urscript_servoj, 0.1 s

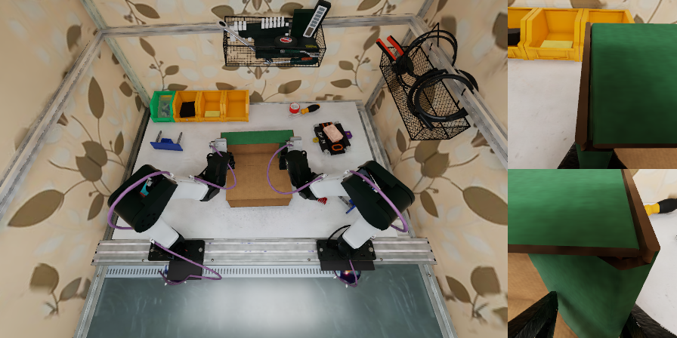R joints 37 97 33 40 29 13, 380 -120 113, 93 9 -35, 9 -100 -2, 39. L joints -36 95 31 40 -33 -14, 382 148 116, 94 1 -34, 1 -100 0, 8. Camera -114 -4 840, 49 3 -87, 0 -100 -4
servoj([0.6491, 1.6895, 0.5756, 0.6971, 0.5136, 0.2309]) # right
rq_move(147) # right
servoj([-0.6248, 1.6659, 0.5452, 0.7018, -0.5741, -0.2528]) # left
rq_move(232) # left

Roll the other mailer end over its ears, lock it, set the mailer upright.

servoj([0.6371, 1.7373, 0.6351, 0.6667, 0.5908, 0.2575]) # right
rq_move(151) # right
servoj([-0.6222, 1.6636, 0.5371, 0.7010, -0.5527, -0.2442]) # left
rq_move(255) # left
